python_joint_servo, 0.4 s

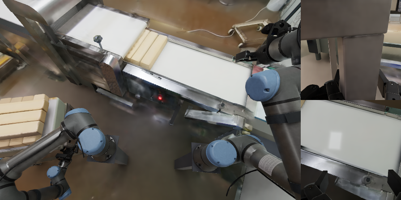R joints -73 -53 -112 -77 82 15, 368 -371 427, 49 0 -87, -1 -100 -1, 88. L joints 44 -179 -98 -67 45 168, 79 685 -365, 98 0 -19, 0 -100 0, 53. Camera -119 29 920, 46 2 -89, 9 -100 2
right.servo_j([-1.273, -0.924, -1.954, -1.338, 1.429, 0.262])
right.gripper.move(0.088)
left.servo_j([0.767, -3.132, -1.715, -1.163, 0.783, 2.930])
left.gripper.move(0.053)

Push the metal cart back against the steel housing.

left.servo_j([0.771, -3.146, -1.758, -1.116, 0.766, 2.934])
